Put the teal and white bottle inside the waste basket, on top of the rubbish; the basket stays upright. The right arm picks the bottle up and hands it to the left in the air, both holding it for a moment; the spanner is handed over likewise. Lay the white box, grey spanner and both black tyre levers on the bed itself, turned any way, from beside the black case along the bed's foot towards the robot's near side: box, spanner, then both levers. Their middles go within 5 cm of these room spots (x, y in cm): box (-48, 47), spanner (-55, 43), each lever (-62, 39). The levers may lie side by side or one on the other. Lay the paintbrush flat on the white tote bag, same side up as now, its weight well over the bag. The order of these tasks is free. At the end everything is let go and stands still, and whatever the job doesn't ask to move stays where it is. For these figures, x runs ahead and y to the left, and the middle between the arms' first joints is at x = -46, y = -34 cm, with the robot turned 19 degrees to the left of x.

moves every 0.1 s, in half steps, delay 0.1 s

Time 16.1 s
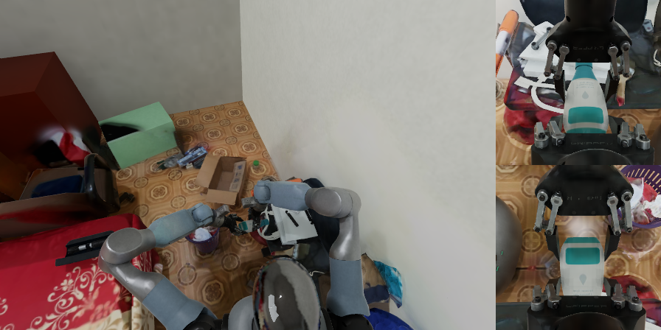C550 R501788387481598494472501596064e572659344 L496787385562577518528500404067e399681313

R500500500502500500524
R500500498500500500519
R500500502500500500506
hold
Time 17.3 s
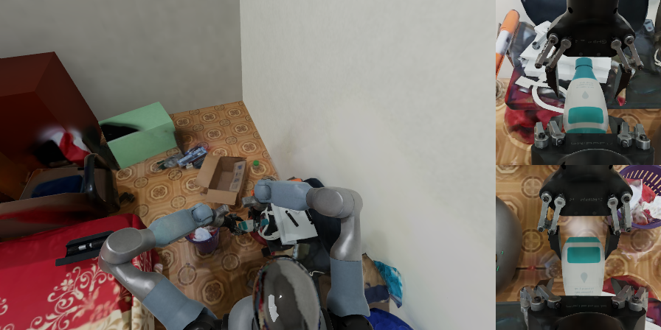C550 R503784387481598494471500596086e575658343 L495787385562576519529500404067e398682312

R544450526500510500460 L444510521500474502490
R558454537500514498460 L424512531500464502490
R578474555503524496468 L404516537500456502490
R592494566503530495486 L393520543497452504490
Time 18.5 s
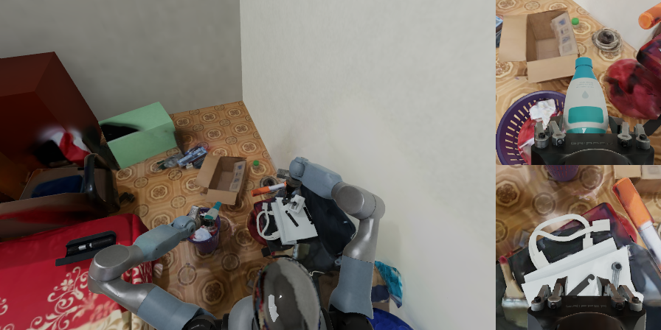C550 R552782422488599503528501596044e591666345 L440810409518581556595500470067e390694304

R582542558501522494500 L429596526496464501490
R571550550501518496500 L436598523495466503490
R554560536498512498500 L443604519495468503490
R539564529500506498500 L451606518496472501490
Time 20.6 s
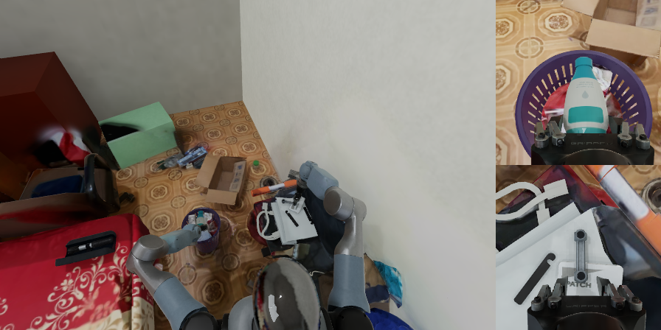C550 R568805435492600505541499591044e587685354 L421852417494585553599500511067e405719324

R496532499 L496564497e535534528
R498532500 L494570499500502502490e543538529
R500524500 L490566498
R498514500 L489560496
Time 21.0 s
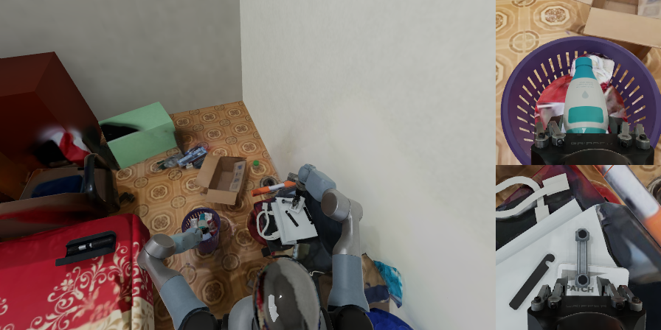C550 R568811434493600503540500592044e586689355 L421865417495585553600500510067e411725328

R498504502500500502463 L490544498
R498500502500500502463 L496532499e529518516
R498500500500500500475 L496518501e527506518
R496500499500500500485 L496512501
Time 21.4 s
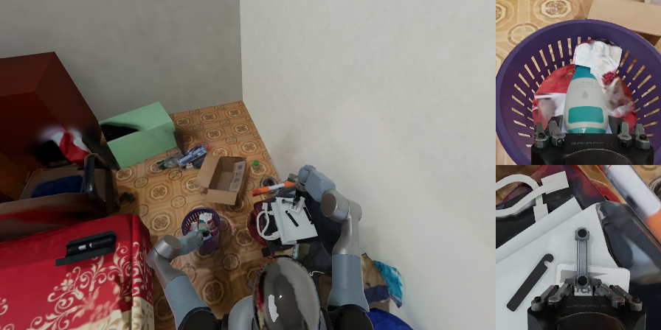C550 R568812435492600503540500592023e586690355 L421873416495585553599500510067e415731330

R496498499500500500485 L493502505502500502517
R498498500500500500485 L496500501500500500517
L501504496498500500514
L499504496
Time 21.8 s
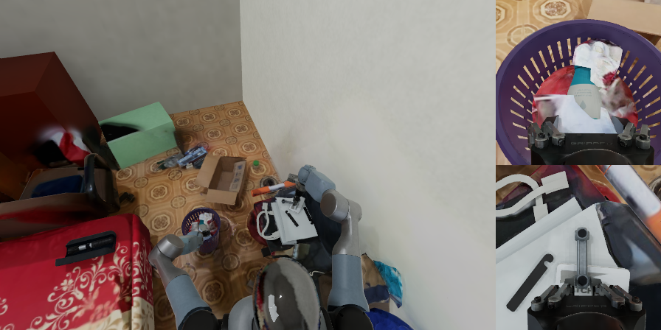C550 R567812435492600504540500592023e586690355 L420873417494584553599500510082e417731331

L499504496
L499504494
L499504494
R496490499500498502490 L499502496
R494480499 L499502496
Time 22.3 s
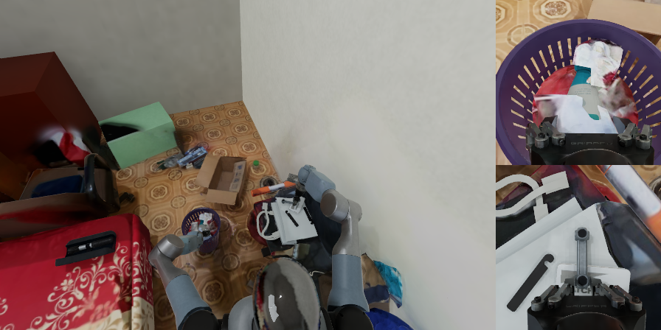C550 R567811434492600503539500592023e586689354 L420873417494584553599500510082e417731331

R489458496502494502490 L499502496e514492513
R486442491501492504490 Le517490516
R471428482501488506490 L502484502
R461426471503484507490 L502472502
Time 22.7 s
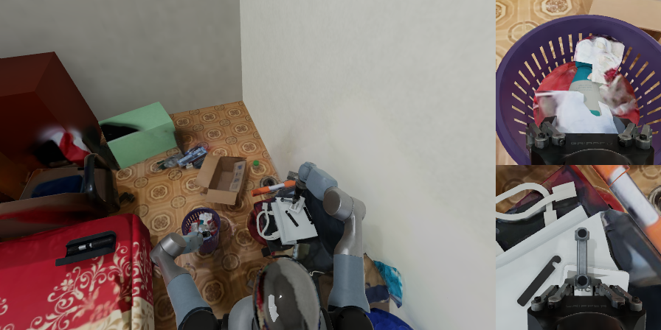C550 R564801432490599503534500594023e587681352 L420873416494585552599500510082e417728332

R440434457503480507490 L500446498504500501500
R428446446501476504490 L499428494
R412466434499474504490 L504406491504500499500
R405478429499472504490 L508394489506502499500e462404484
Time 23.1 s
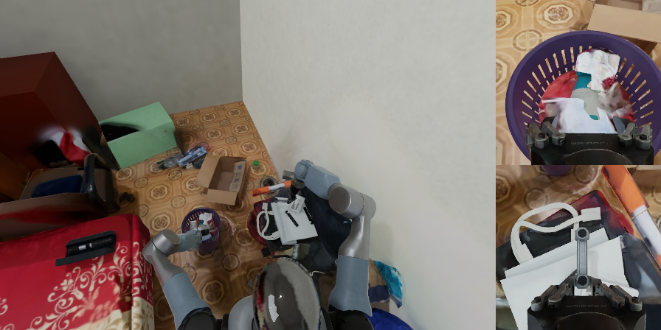C550 R550790423486599503519500598023e587669348 L420859415493584554599501511082e412717330

R400490424499472504490e495472487 L513388486506504499500e464404476
R398496423499472504490e494480491 L516390483504506499500
R394498421499472506490 L522390482504510499500
R398496423499470504490 L529390479504514499500
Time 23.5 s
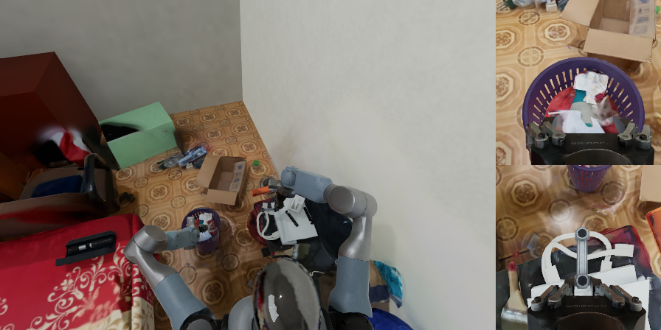C550 R529789408483599500500500600023e584664346 L422837412496581558600501506082e405699324

R398496423499470504490 L540392476504520499460
R397496425499472504490e477498501 L544394475506524499460e461436435
R412496432499476504490e485506505 L557400471507530497470e461444431
R421498440499478504490 L564404466505536497489
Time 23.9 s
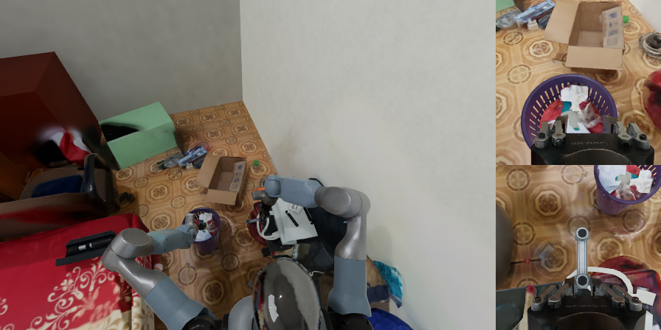C550 R509787393481598496480500598023e579662346 L430816406506579561599501489044e398685313

R445502458500484502490 L577410465505544497500
R463502472500490502490 L579414465507546497500
R484500488e514520509 L586424461505550497500
R493500494e524524511 L592428460505554497500
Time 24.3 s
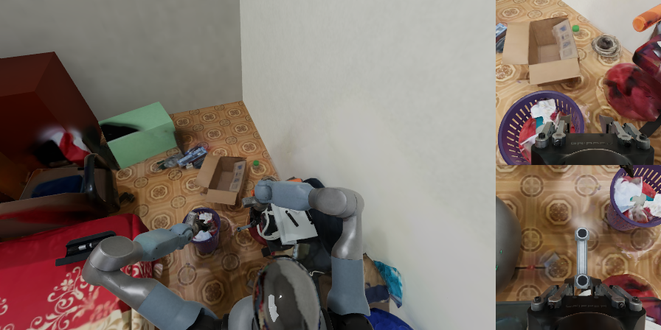C550 R501787387481598495472500596023e576663346 L448799398529577557589500454043e395675303

R496500497 L592432462505558497500e494480470
L592436460505558497500e498484481
L593436464505558497500
L597436465505560497500
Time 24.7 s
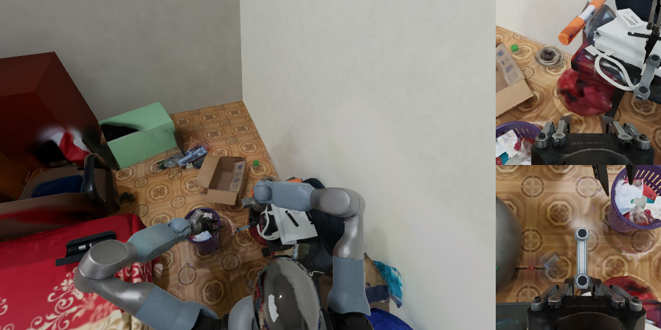C550 R501787387480598494472500596023e579665347 L468787388553575540561500421043e395670299

Re515516507 L583442473505552497500
Re517516508 L570452476503544496500e518490522
L550466484502532498500e511498517
L534478493502520498500
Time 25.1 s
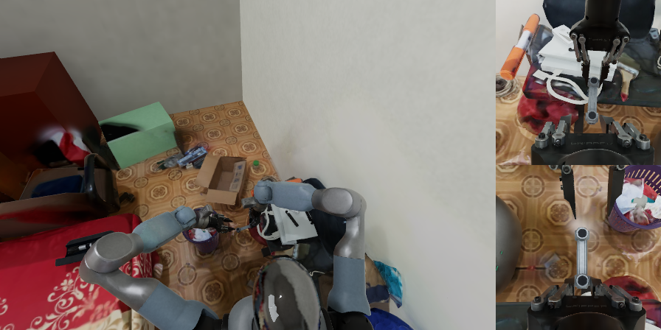C550 R501788386480598494472500596023e580667348 L483777383565573522532500405043e399667303

L515490497500510498500
L504496501
hold
hold
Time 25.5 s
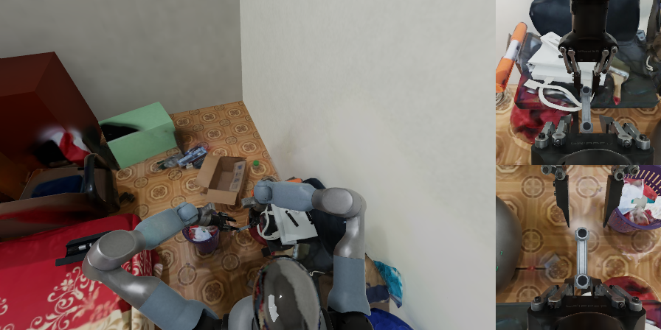C550 R501788387480598494472500596023e580667348 L485776382566573520528500404043e400667305

hold
L504506501
L510512502
L520522502
L528528504500498502500
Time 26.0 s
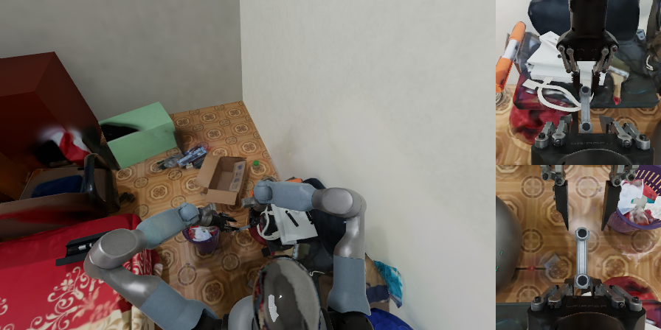C550 R501788387480598494472500596023e580667348 L487778383566573520528501404043e401667307

L532536505
L536540503
L532536503
L525528505
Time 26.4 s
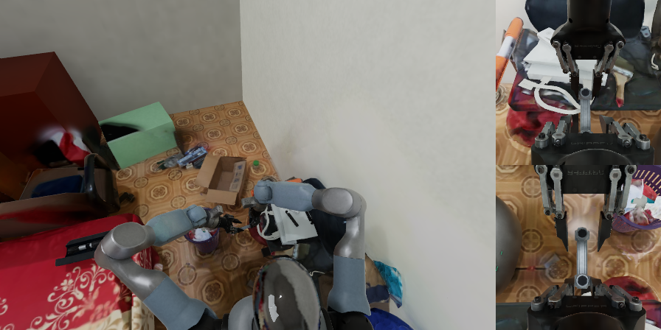C550 R501788387480598494472500596023e580667348 L493785384565573520528500404043e405669313

L515518505
L509512504
L505506503500498500460
L502502502500498500460
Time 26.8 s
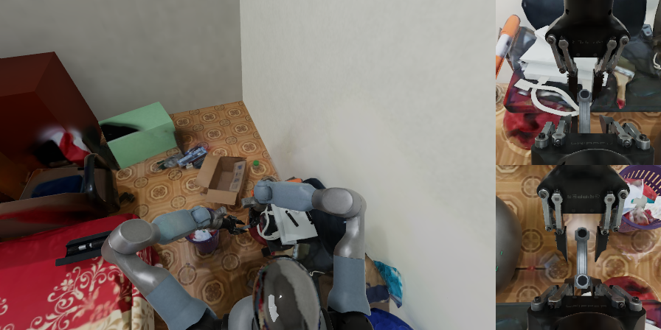C550 R501788387480598494472500596023e580667348 L496788385565573520529500404031e406671317

L500500500500500500469
L500500500500500500485
L500500500500500500485
L500500500500500500485
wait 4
R500500500500500500524
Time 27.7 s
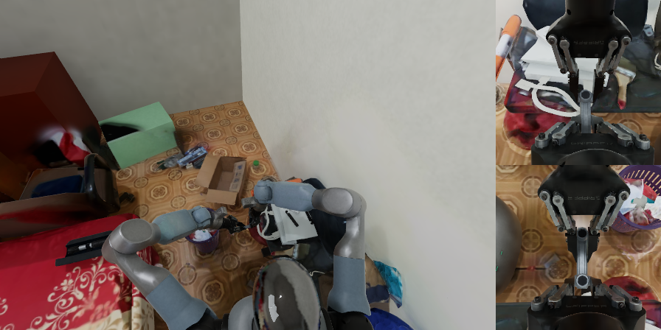C550 R501788387480598494472500596023e580667348 L496788385565573520529500404016e406671317

R500500500500500500524
R500500500500500500519
R500500500500500500506
R500500500
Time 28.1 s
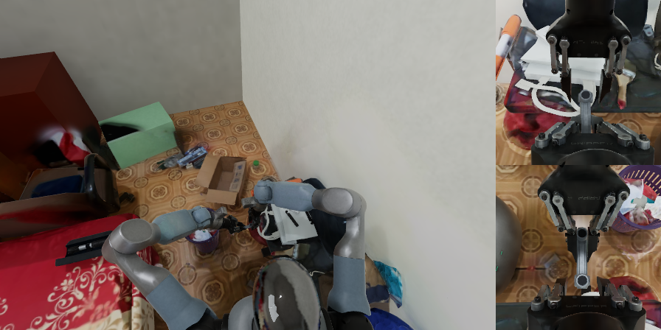C550 R501788387480598494472500596045e581667348 L496788385565573520529500404016e406671317

R500500500
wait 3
R506492501
R510482502
R526466512500496498500 L487496495500494498490
R539456518500494498500 L473492490500488498490
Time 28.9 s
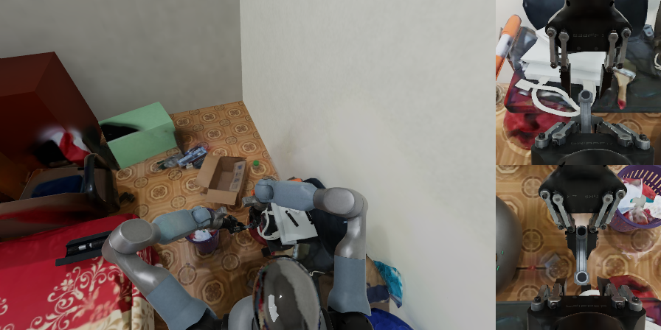C550 R503784387481598493470501596046e582665347 L495788385565573521530500405016e404671313

R559460541503488496534 L443482478501478496490
R576468555504482493534 L423472468501470494490
R590488568506476491524 L401466457501460494490
R594502579506470491507e516522510 L394460451504456493490
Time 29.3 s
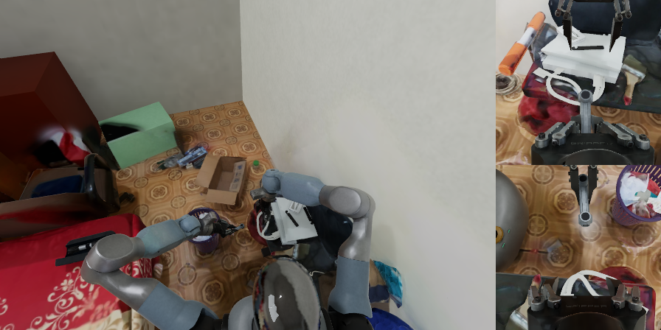C550 R517778396486599493457500590078e585663345 L478783379561571536550500414016e393674294

R600516580506470489500e515534515 L392458449506454491490e417596282
R595520581506470491500 L411464457506462493490e455564323
R558512547503482495500 L451466471506474493490
R561512550505482495500 L425464470505466497490
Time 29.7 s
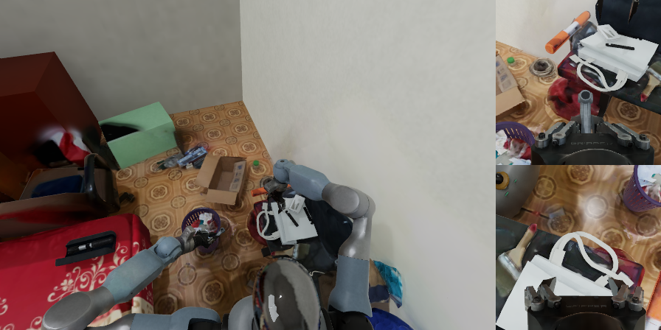C550 R535781411493600494440500580079e587668348 L460777371551567553572500431016e385677262

R581516564506470493500 L393468453505456497490
R600522578508470491500 L377472442502450500490
R600524580510470492500 L380476438500448500490
R593526575508472493500 L384476437500450500490
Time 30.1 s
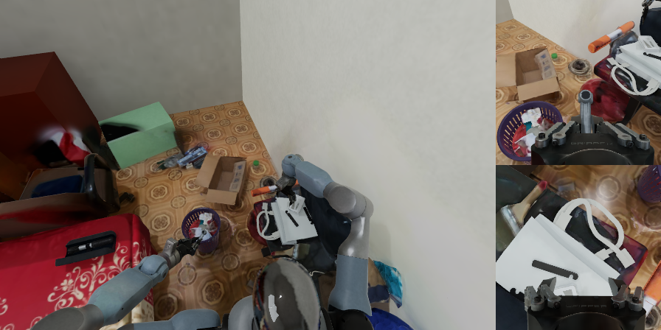C550 R552784424499600499422500563079e588675350 L436770361531565570591500460016e397656249

R590532570508476493500 L383478437500450500490
R581542564507482495500 L383480437500448500490
R572550554505486497500 L383482435498446500490
R555560540502490498500e505572515 L385484433498446500490
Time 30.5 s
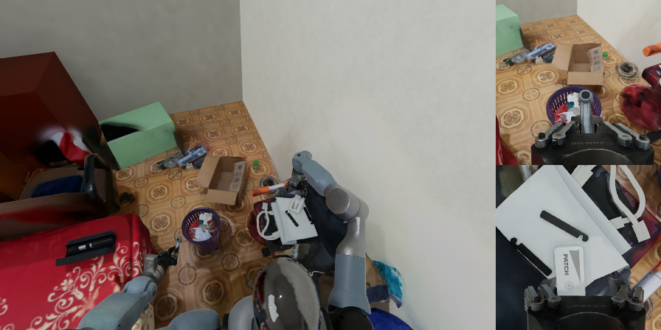C550 R568792437502600504413500550079e588685353 L411766348503566575600500497016e410644239

R541564531502494498500e501572513 L385484433498448500490
R515560517 L386486431496446499490
R508552510 L384488431494446499490
R499536506 L390490430492446498490
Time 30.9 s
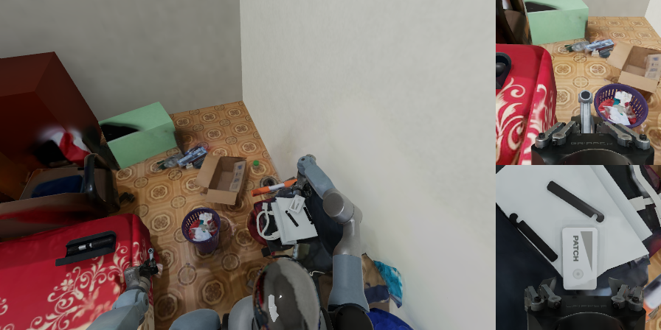C550 R574804442503600505412500548079e588696355 L387764334475568569593499536016e420638233

R500524502 L384490429492444498490
R500510500 L386492429493446496490
L385494427493446496490
Re511512498 L385494427493446494490
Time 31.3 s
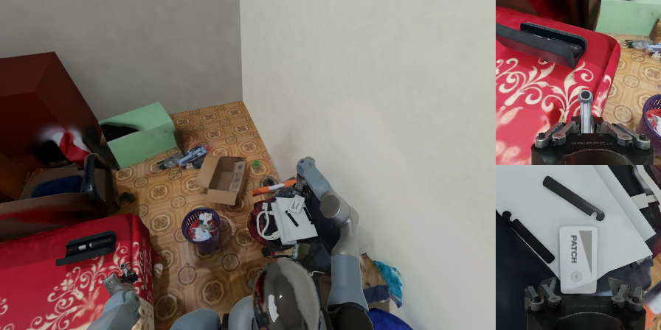C550 R574807442502600505412500548079e587700356 L364763318452573549571499571016e423636232

Re513514499 L387496425493444492490
R492502498 L388504428493446492490
R496502499 L392510432494450491490e455534493
L400524442496458491490e442550484
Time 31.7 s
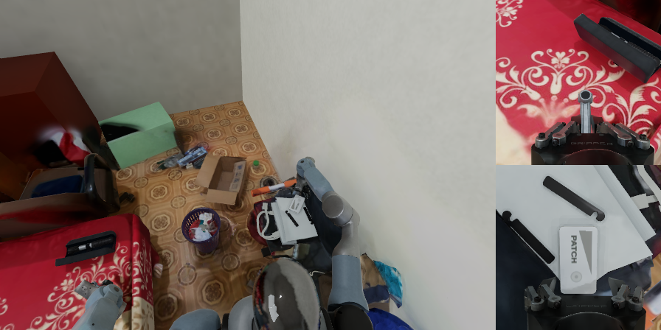C550 R574807442503600505412500548079e589701355 L342765302444579523538500593016e418639233

L409530458499464494490
L431540467499476496490
L447542479498486498490e450558483
L468534487498492498490e461558469
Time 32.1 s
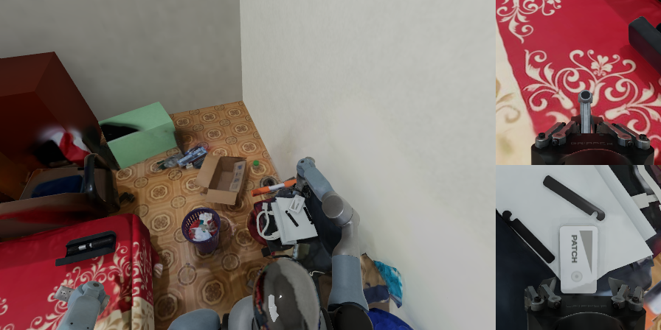C550 R574807442503600505412500548079e589701355 L327773295443581511520501598016e409648232

Re511512498 L484522501
Re511512498 L490508500
R496502499 L496504497e496512491
Le498510489
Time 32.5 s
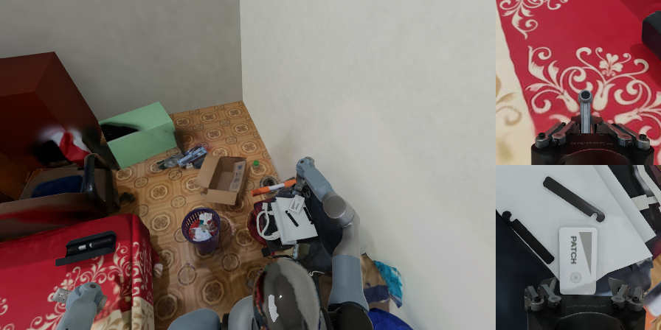C550 R573807442503600504412500547079e590702355 L325775295443582511519500598016e405654230

hold
hold
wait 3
L500504500
L500508500
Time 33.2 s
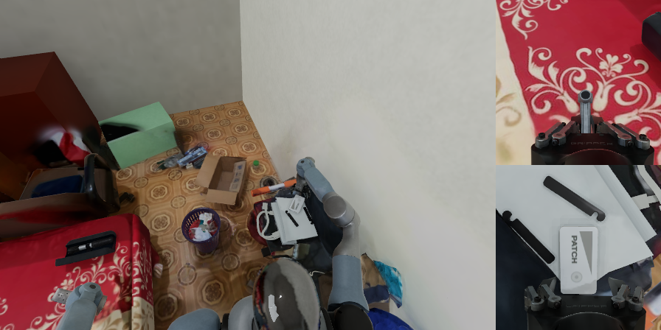C550 R574807442503600505412500547079e590702355 L326776295444582511519500598016e404656228

L500512500e490528480
L498512500e487536473
L501512504
L500512502
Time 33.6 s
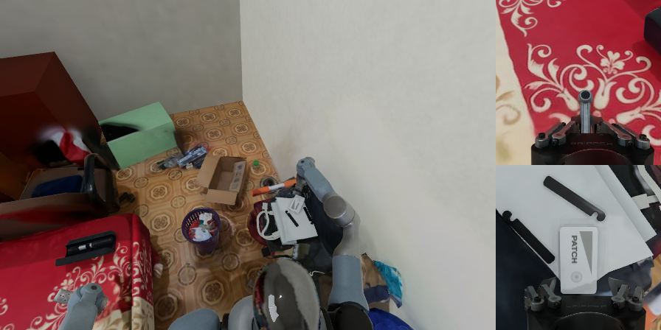C550 R574807442503600505412500547079e590702355 L326778295444582511519500598016e402660225

L498514500
L498512500e491528484
L500500500
L500500500
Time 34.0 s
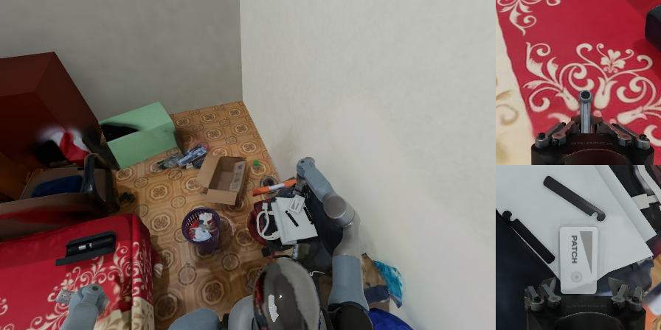C550 R574807442503600505412500547079e590702355 L325780295443582511519500598016e402662224

hold
L500500498
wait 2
R498502498 L502500500500500500526
R499506496 L502500500500500500526
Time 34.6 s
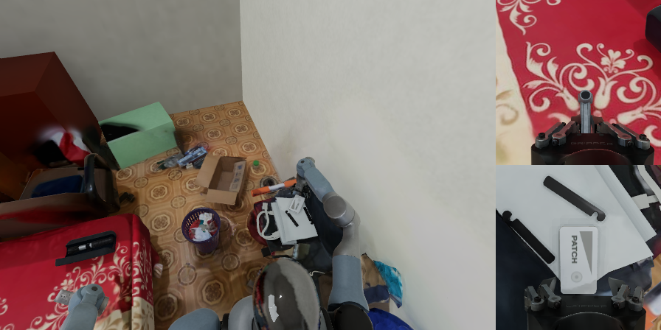C550 R574807442503600505412500548079e590702355 L325780295443582511519500598019e401663223

R495514493 L500500500500500500522
R494518491 L502500500500500500507e499518485
R493526484 L504490499e503518478
R494532480 L507482504
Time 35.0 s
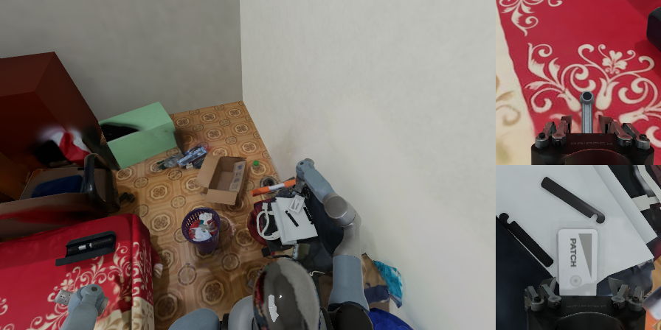C550 R573810441503600505412500548079e591703355 L325779295443582511519500598041e402664221

R494532480 L513462505500504502500
R495526483 L519446506500506502500
R498518489 L541440521501516504540e537488461
R500514492e509514498 L556438534503524507540e544490456
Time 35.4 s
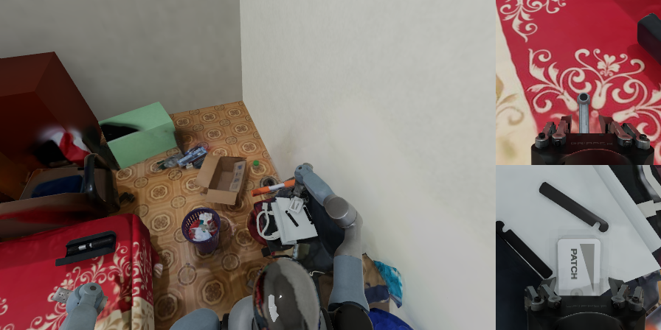C550 R572815438502600505412500548079e592704355 L329769296442581513524501597052e407662216

R499508496500500500465e507512497 L583456554505538507537
R491504496500500502466 L596468569506550511518
R492500500500500500475 L613488575506554509507
R492500500500500500483 L617498576507556508500
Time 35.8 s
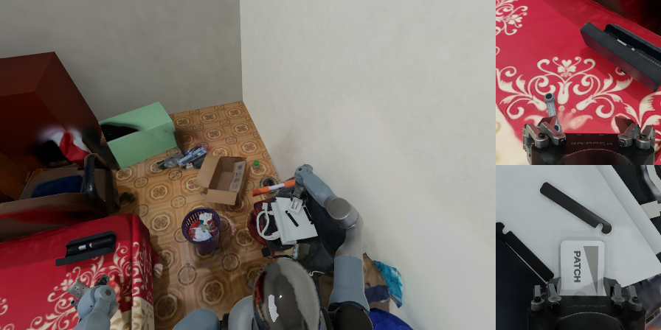C550 R572816437503600505412500548063e593705354 L346761309444575535555501584088e415661209

R492500500500500502483 L619502576507558506500
R494500501498500502483 L617502574507558506500
R494490499 L616504569507556504500e508492500
R492480498500502500490 L614504569508554502500e498492508
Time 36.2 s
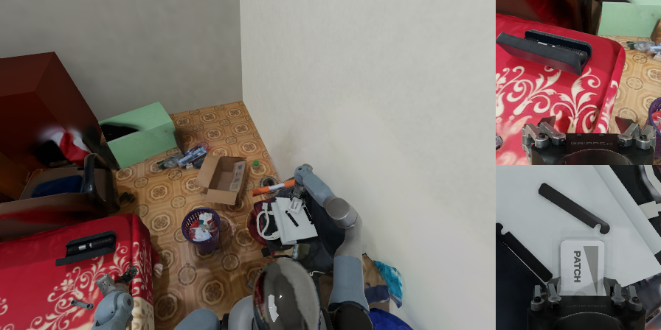C550 R572816437503600504412501548063e593704354 L370761326462570561585501553088e418661206

R485456495498506502490 L613506565506554501500
R480438490495510503490 L615506565506556501500
R463424482497514505490 L613508565506554501500
R453418472495516505490 L613508565504552499500
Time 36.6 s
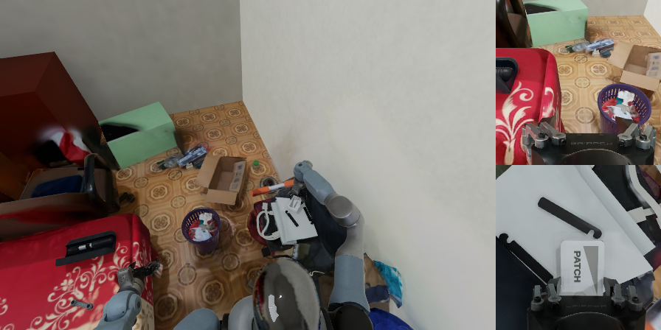C550 R568805435502600501417501555063e594699354 L394762340488566574599501515088e413662210

R430428455492520507490 L614508563502554498500
R417440448494524507490 L610506562502554500500e441516557
R406460433492524507490 L610508560500552500500e437522568
R397472425492524507490 L612510558500552500500
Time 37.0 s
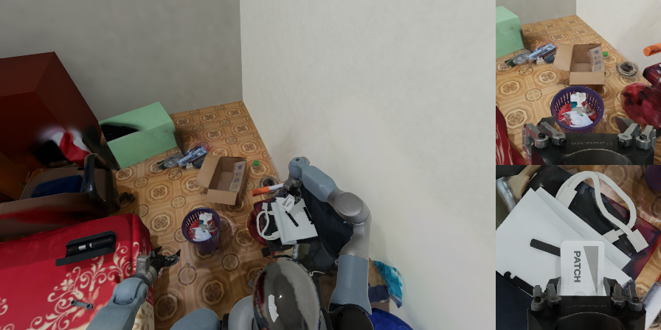C550 R553793425497600497429500570063e596690352 L418764352518565574597501475088e401668220

R390482420492526507490e489456494 L611512556500552500500
R391486418494526507490e485456495 L611512556498550500500
R396488421495524505490 L611512556498548502500
R395492417494526507490 L611510556500550502500
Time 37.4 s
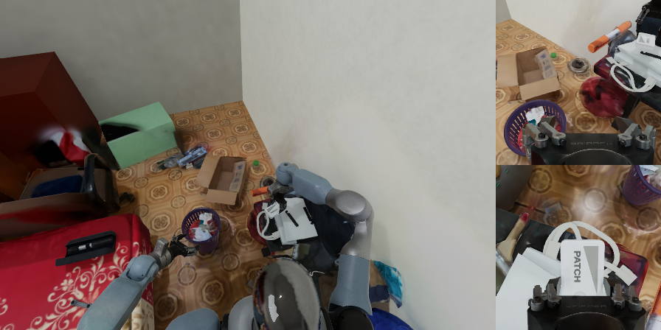C550 R531790409491599493446500584063e595683351 L442767363543567560581501441088e387683238

R388488419496526509490 L611510554498550502500
R389486417496526509490 L609510556498546502500
R401488426496522507490e478480499 L613510556498546502500
R414490433496518507490e473478501 L613510554497546504500
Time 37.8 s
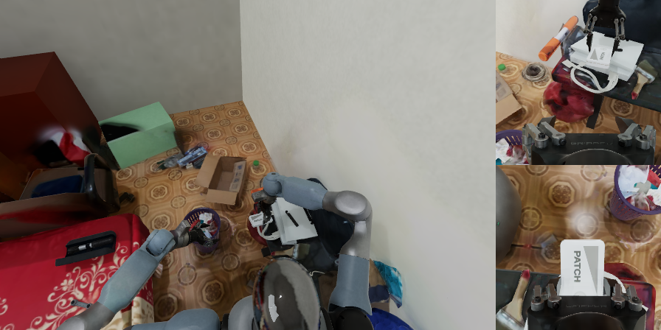C550 R509788393482598493465500594063e593681351 L466772372560571538554500416088e381709263

R446494456499512504490 L600502552500540502500
R467498471500508502490 L587502545500534502500
R481496486 L557504530499522504500
R490500490e482476496 L541502521500514502500
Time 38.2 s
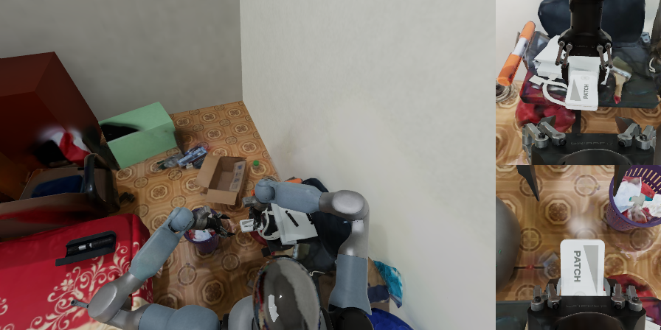C550 R501787387480598494473500596063e590679351 L484773380565573522531501405088e385728286

R497500495e482476496 L516500512500508500500
R504498503 L505500503
hold
hold
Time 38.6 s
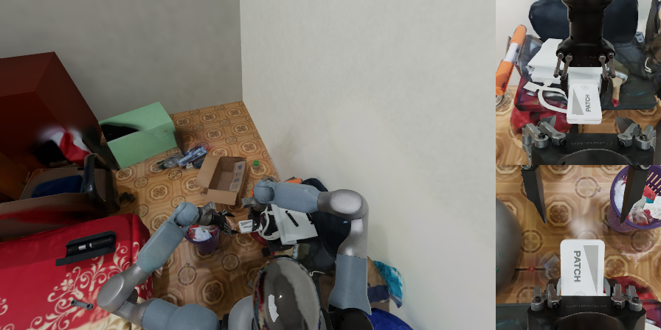C550 R501787387480598494473500596063e588677351 L486773382566573519528501404088e388730292

hold
L504506501
L510510502
L519522506498498500500
L527532506
L531540507e508500520
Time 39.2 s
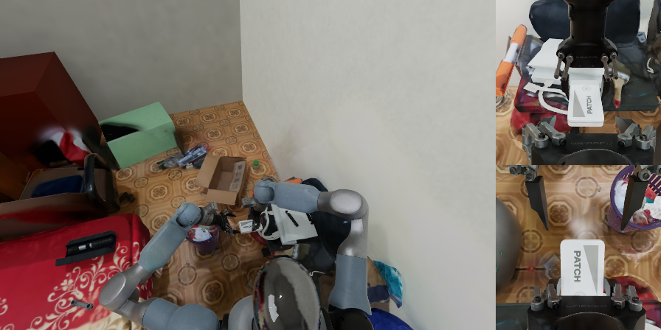C550 R501787387480598494472500596063e588677351 L489777383566573520528501404088e389731294

L533542507e510498522
L527534508
L525526505
L517518506
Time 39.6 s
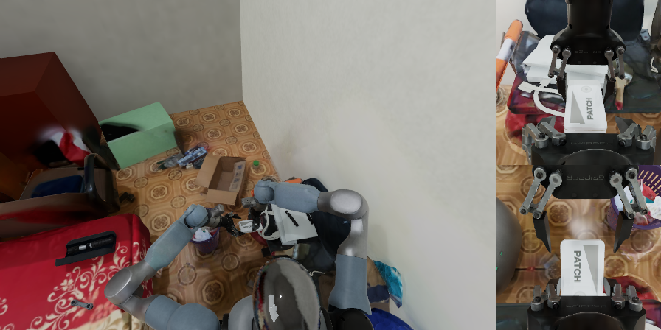C550 R501787387480598494472500596063e588676351 L494783385566573520528500404088e391732298

L512516501e502488511
L506508501500498502460e498484508
L498502502500498502460
L500498500500500500466
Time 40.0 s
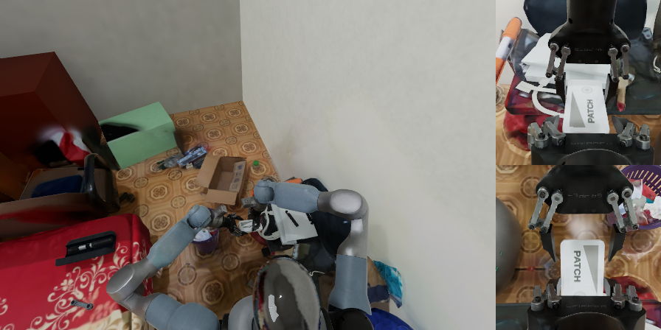C550 R501787387480598494472500596063e588676351 L496785385565573520529500404063e391731299

L500500500500500500482
L500500500500500500482
L500500500500500500482
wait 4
R500502500500500500524
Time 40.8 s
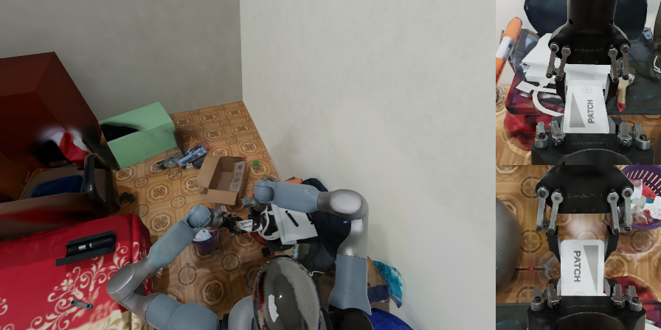C550 R501787387480598494472500596063e588676351 L496785385565573520529500404063e391731299

R500502500500500500524
R500500500500500500519
R500500498500500500506
hold
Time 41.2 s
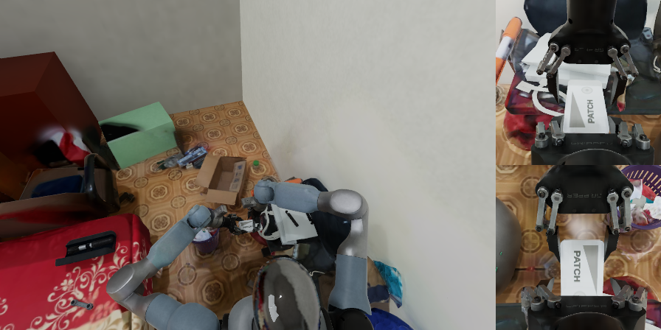C550 R501787387480598494472500596085e588676351 L496786385565573520529500404063e391731299

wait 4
R504492503
R509482504
R525468507500506500500 L487494495500494498490
R539460510500510500500e515452477 L471490492500488498490e476472466
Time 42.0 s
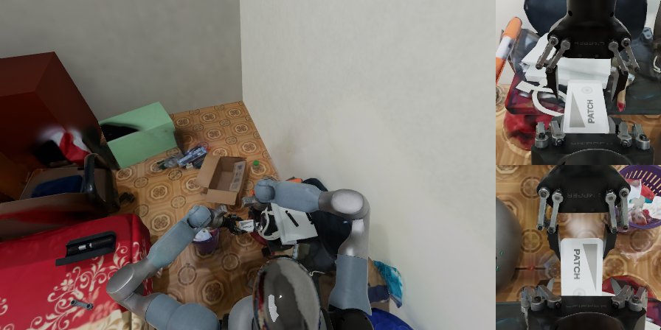C550 R503784387480598495474500596085e591673349 L495785385565573521531500405063e389730296

R556462516500522498460e525444468 L441484481503476496490e460458428
R571470523503532496460 L418476473503468496490
R582492519500544498460 L394470459503458495490
R583508515498552498478e545476471 L385466455506452493490
